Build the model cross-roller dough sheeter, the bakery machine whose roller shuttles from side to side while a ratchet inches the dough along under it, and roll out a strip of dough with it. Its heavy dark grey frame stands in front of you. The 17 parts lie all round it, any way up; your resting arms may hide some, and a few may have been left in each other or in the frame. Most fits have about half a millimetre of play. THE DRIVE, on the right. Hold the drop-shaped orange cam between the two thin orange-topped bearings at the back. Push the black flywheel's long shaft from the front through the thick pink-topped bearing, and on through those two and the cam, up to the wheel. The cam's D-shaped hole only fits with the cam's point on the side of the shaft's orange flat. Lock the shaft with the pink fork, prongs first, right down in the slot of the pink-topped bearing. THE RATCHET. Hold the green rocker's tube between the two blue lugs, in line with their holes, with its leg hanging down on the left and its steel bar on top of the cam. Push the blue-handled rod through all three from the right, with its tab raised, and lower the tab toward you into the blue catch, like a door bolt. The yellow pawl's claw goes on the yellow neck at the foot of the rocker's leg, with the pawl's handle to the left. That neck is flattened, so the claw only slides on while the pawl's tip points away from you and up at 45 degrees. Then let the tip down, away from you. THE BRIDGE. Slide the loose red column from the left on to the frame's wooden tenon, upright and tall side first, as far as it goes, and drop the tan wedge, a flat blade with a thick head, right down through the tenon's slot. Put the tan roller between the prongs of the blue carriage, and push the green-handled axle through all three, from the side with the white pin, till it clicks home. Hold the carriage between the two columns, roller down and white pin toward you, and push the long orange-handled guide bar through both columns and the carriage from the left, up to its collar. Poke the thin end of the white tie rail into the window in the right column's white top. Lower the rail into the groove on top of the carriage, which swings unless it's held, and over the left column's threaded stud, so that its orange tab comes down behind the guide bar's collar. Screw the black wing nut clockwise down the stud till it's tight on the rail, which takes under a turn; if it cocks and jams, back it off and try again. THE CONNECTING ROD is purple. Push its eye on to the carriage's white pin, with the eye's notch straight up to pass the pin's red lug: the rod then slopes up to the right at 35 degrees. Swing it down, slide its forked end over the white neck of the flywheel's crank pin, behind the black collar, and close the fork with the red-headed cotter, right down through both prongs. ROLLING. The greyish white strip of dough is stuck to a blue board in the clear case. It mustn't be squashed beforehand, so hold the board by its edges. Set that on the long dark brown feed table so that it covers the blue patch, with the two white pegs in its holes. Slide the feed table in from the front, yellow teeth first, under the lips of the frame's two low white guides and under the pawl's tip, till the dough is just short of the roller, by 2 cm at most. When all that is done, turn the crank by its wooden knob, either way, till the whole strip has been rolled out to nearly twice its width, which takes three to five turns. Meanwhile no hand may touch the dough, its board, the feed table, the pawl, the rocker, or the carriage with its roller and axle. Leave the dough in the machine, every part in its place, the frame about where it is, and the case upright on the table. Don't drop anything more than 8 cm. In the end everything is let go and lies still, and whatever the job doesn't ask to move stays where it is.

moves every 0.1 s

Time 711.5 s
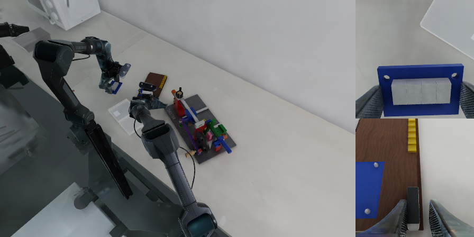C554 R476721436522562576596500472023 L429709444500600499473499404076

R495479476 L544509508
R499482479499501500500 L541509506499499500490
R514485479495502499500 L541507506
R527486477491502498500 L541504507
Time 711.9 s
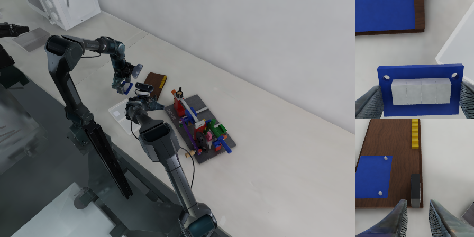C554 R475715428520564574597500474023 L442712446500600497473497404076

R537486475489503498500 L543502508501500500490
R541485475488503498500 L541501508
R541484474489502499500 L538501506502499500490
R540484473489501500500 L535501504
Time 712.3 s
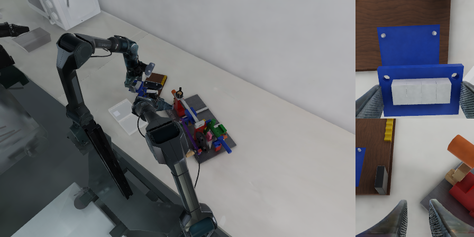C554 R486709420522572566596495473023 L456713450501600498474499404076

R530489480492501500500 L525501502
R526488480493500501500 L515505501501500500490
R526486476492500501500 L509510500
R529482472492500502500 L508513500
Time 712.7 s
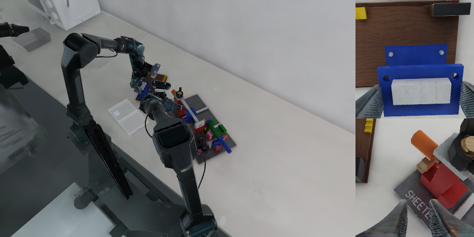C554 R494704413521577561596494474023 L460715450500600497474498403076

R523486479494500502500 L507511500502500500490
R522485478495500502500 L506511501
R523484474495499502500 L503513501
R526480469495499503500 L501516500
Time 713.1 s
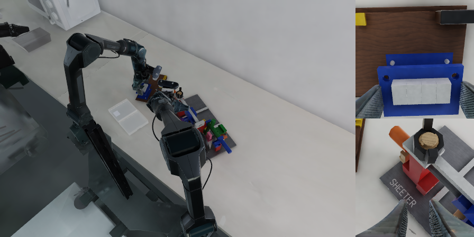C554 R500697405518580557597495476023 L462719450501600498475499403076

R520485477496499502500 L501513500
R519485477497499502500 L501508499
R519484473497499502500 L501503500
R522480468497499503500
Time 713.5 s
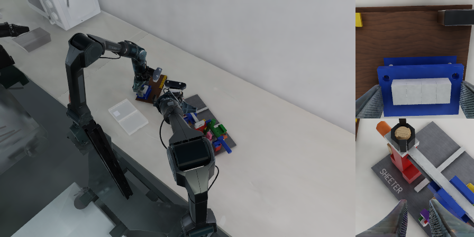C554 R506691397515582556597497478023 L462721450501600498475499403076

R518484476498499503500
R518485476
R518484473499499502500
R521480468500499502500
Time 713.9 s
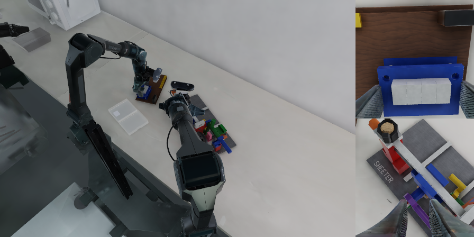C554 R512684389512582556598499480023 L462721450500600499475499403076

R516485476
R517485477500499501500
R519484474501499501500
R523481469501498501500
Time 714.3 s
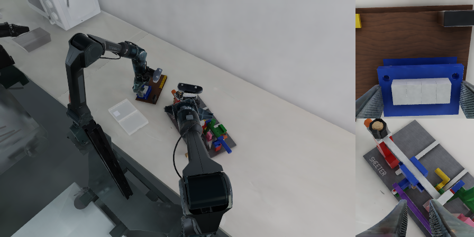C554 R517677381511581558598501481023 L462722450500600499475499403076

R517485477
R518485478502499499500
R520485477502499499500
R522485476503500498500
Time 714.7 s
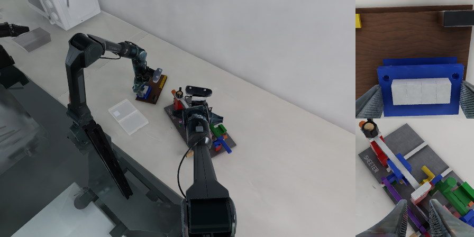C554 R524671373511578561598500483023 L462722450500600499475499403076

R519486479
R511492487
R510494490501500499500
R509495491
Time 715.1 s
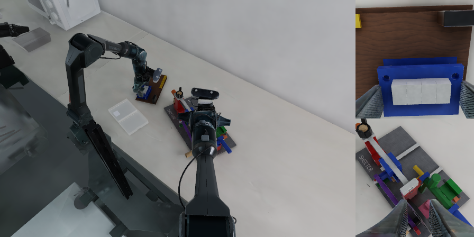C554 R528667368512577563599498483023 L462722450500600499475499403076

R510494491501500499500
R509495492
R507497493500500500500
R506497494500500500500
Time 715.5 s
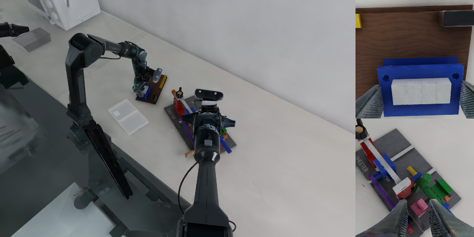C554 R531665366513576564599497483023 L462722450500600499475499403076

R506497494501500499500
R506497494
R505498495
R504499497
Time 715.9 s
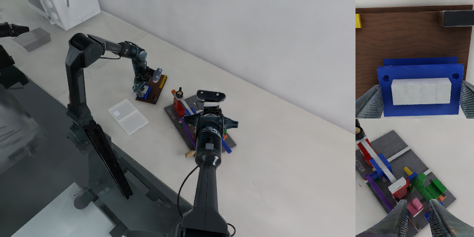C554 R533664365515575565598495483023 L462722450500600499475499403076

R502501498
hold
hold
hold
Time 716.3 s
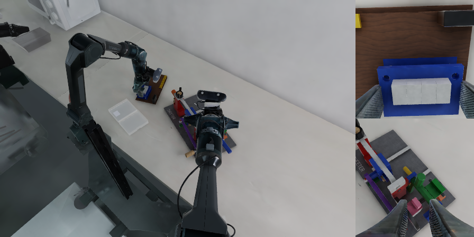C554 R533663364514575565599495483023 L462722450500600499475499403076

L500502500
L501503500
L501505500501501500490
L502506501
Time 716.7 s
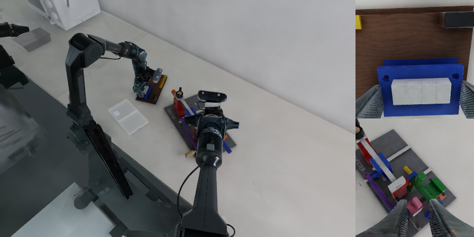C554 R533664364514575565598496483023 L462722450501600500474500403076

L501505501
L500504500
L500505500
L500506500
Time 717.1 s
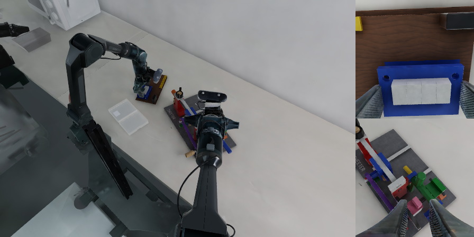C554 R533664364514575565598496483023 L463722450501600501474501404076

L500507500
L499508499
L499508499
L499509499
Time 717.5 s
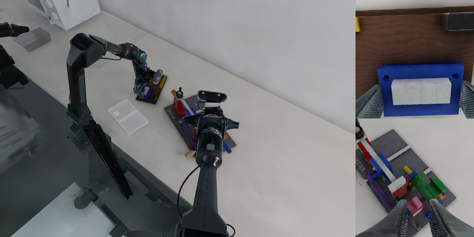C554 R533664364514575565598496483023 L463724450501600501474501404076

L500507500
L500506500
L500505501
L500504501
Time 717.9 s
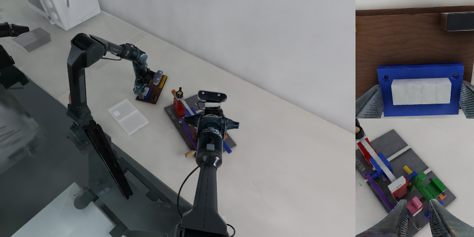C554 R533664364514575565598496483023 L463725450500600500474500404076

L500503501
L500503501
hold
hold
hold
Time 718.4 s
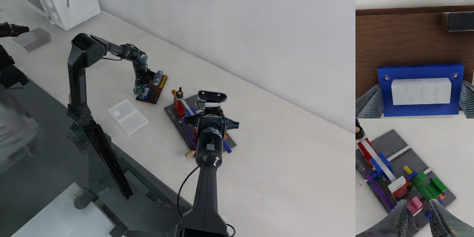C554 R533664364514575565598496483023 L463725450500600500474500404076

L500500499501500501514
L499499498501500501509
L499499497501500501505
L499499497
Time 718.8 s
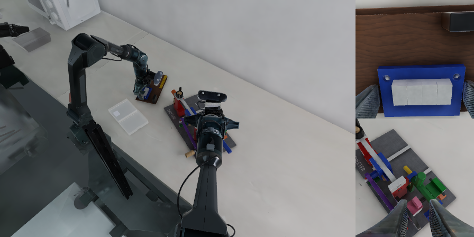C554 R533664364514575565598496483023 L463726450500600502474501403085

L499498497
L499498498
L499498498
L500497498
L500497498
L500498499
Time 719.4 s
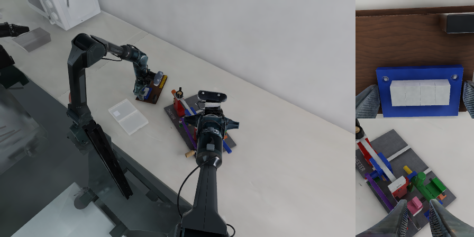C554 R533664364514575565598496483023 L463725450500600502474502404085

hold
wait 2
L499486500
L499474500
L500465499500498501500
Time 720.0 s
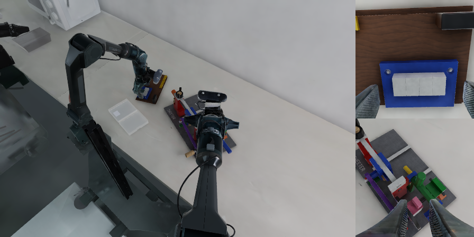C554 R533664364514575565598496483023 L463721450500600502474502403085

L502462500500497500500
L505472497500491499500
L506482494500487499500
L507491493500486499500
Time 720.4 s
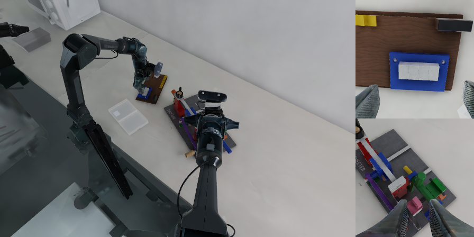C554 R533664364514575565598496483023 L464712449500600503483503402085

L505494495500489499500
L505496496500489498500
L506497495500488498500
L506498493500486498500
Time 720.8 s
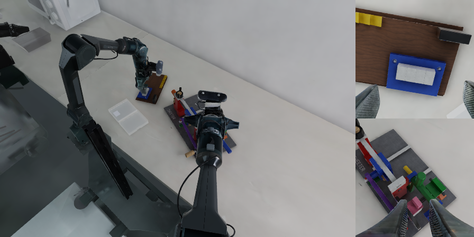C554 R533664364514575565598496483023 L465711448501600504496504400085

L506499493500487498500
L503499496500492499500
L502500498500496499500
hold
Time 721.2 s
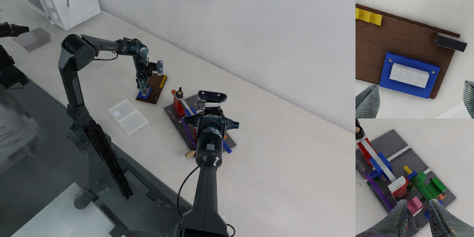C554 R533664364514575565598496483023 L466711446501600504505504400085

hold
hold
hold
L504500497501492498460
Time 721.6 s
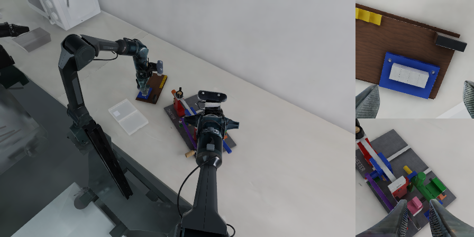C554 R533664364514575565598496483023 L466711446502600504506504400077

L507500493501483497460
L509500490501477497464
L509500490502475497483
L508500491502474496494
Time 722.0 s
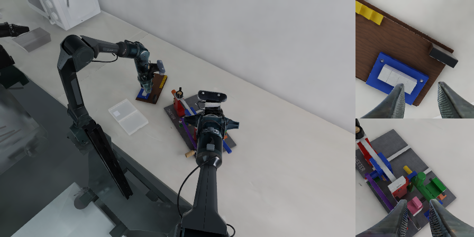C554 R533664364514575565598496483023 L469711442503600506530505405034

L507500492503474496500
L506500493503474496500
L506500493503474496500
L505499494503475496500
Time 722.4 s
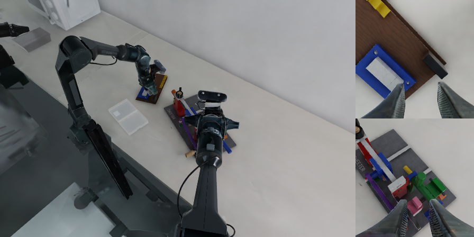C554 R533664364514575565598496483023 L471711439505599511556506418034

L505499495504475496500
L505499496504475495500
L505499496504474495500
L505498497504475494500
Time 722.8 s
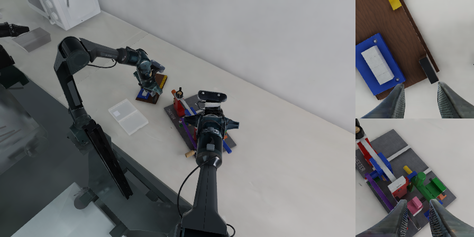C554 R533664364514575565598496483023 L472711437505599516578506437034

L505498497504475494500
L506499498504475494500
L506500498504475494500
L506500498503477494500
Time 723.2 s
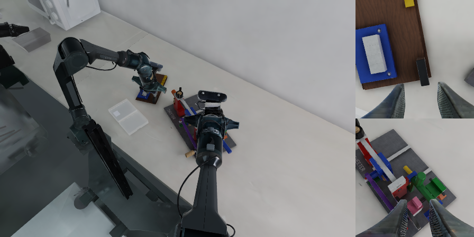C554 R533664364514575565598496483023 L474710436506597522592503462034

L505501498502479494500
L503501499501487496500
L501501500501494498500
hold
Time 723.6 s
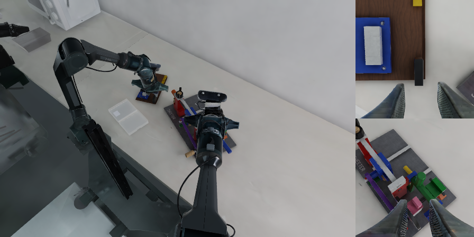C554 R533664364514575565598496483023 L475711435506597524597500476034

hold
hold
hold
L501509505
